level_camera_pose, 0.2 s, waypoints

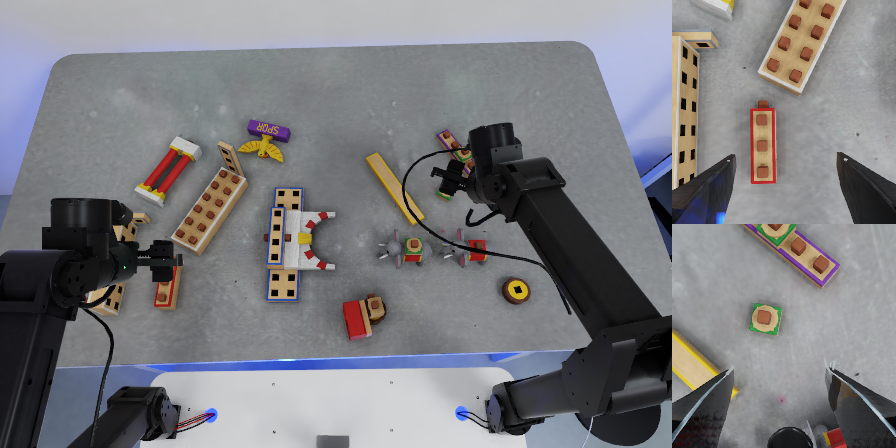R 249 707 388, 5 89 46, 94 11 -33, 53. L -309 650 231, 0 91 42, 100 0 -1, 61. Camera 847, 0 91 41, 100 0 0
R562677347505589546594511467053 L423662308500591542600500499061

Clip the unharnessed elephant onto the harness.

R561682351509593536591507460053
